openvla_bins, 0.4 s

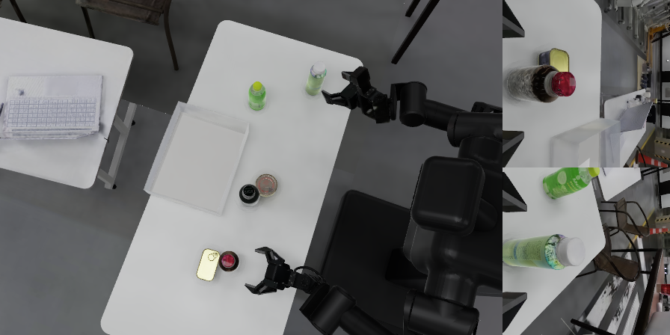R 270 -280 1505, -60 -48 64, 72 -67 17, 89. L -5 306 1385, -83 -12 54, 28 -93 23, 99. Camera 1540, 0 -24 -97

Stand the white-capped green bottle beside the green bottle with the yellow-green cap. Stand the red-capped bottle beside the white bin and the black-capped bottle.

113 115 145 128 128 128 211 106 125 142 128 128 128 234
